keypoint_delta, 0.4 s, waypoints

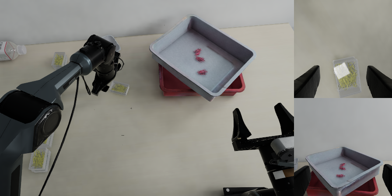R 268 462 223, -14 -3 99, 99 0 14, 100. L -136 655 441, -7 97 22, 43 -17 89, 62. Camera 721, 1 87 49, 100 -1 0

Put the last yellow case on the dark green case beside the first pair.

R500500500500500500500500500 L541501503482500506499501490
